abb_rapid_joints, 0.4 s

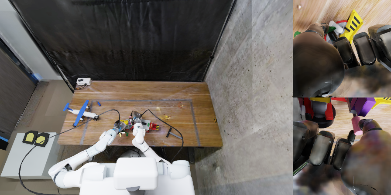R joints -52 1 -43 -104 -70 -52 20, 534 87 79, 23 45 -86, -89 45 0, 15, tips -25 -149 236, -24 -172 237, -7 -144 142, 13 -146 138, 32 -150 128. L joints 60 65 34 -142 57 25 -42, 402 149 72, 2 9 -100, 98 -20 0, 3, tips -27 162 226, -30 173 227, -12 152 144, 5 158 133, 24 162 123. Camera -106 -29 1373, 55 -2 -83, -2 -100 2
T_ROB_R: MoveAbsJ [-51.6,0.8,-42.7,-104.1,-70.2,-52.0,19.9], vmax, fine, tool0;
T_ROB_R: g_MoveTo 14.7;
T_ROB_R: Set_thumb [-24.7,-149.1,235.6];
T_ROB_R: Set_index [-24.3,-171.9,237.3];
T_ROB_R: Set_middle [-7.5,-144.1,141.8];
T_ROB_R: Set_ring [12.5,-146.0,137.6];
T_ROB_R: Set_little [32.2,-149.7,128.1];
T_ROB_L: MoveAbsJ [60.4,65.1,33.6,-141.8,56.7,24.6,-41.8], vmax, fine, tool0;
T_ROB_L: g_MoveTo 2.9;
T_ROB_L: Set_thumb [-27.1,162.0,225.5];
T_ROB_L: Set_index [-29.9,173.4,227.1];
T_ROB_L: Set_middle [-12.3,152.4,143.9];
T_ROB_L: Set_ring [5.3,158.4,133.0];
T_ROB_L: Set_little [24.1,162.5,123.1];

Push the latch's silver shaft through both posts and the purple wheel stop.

T_ROB_R: g_MoveTo 0.0;
T_ROB_R: Set_little [32.1,-149.7,128.0];
T_ROB_L: MoveAbsJ [62.9,60.9,36.4,-142.6,65.0,32.6,-43.4], vmax, fine, tool0;
T_ROB_L: g_MoveTo 0.0;
T_ROB_L: Set_thumb [-27.4,161.2,226.0];
T_ROB_L: Set_middle [-12.2,152.3,144.0];
